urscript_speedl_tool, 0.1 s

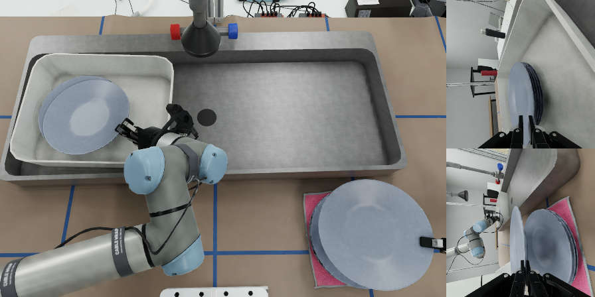R 461 665 31, -91 37 18, 36 93 -8, 4. L -251 685 308, -77 45 45, 39 89 -22, 12. Camera 801, 1 94 35, 100 -2 0

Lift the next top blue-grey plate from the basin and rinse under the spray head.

speedl(in_tool([-0.002, 0.096, 0.040, 0.00, 0.00, 0.00]), a=5) # right
rq_move(255) # right
speedl(in_tool([0.002, 0.018, 0.048, 0.09, -0.04, -0.01]), a=5) # left
rq_move(185) # left
